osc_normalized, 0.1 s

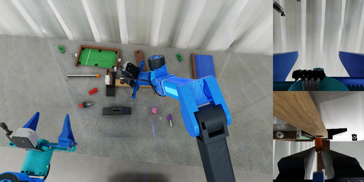R 482 70 53, 19 86 -46, -98 22 0, 13. L 246 236 276, 99 -5 -9, 4 100 -5, 84. Camera 138 -2 750, 38 2 -92, 4 -100 0

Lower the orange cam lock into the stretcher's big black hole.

[0.000, 0.000, 0.000, 0.000, 0.000, 0.000, 1.00, 0.000, 0.000, 0.000, 0.000, 0.000, 0.000, -1.00]
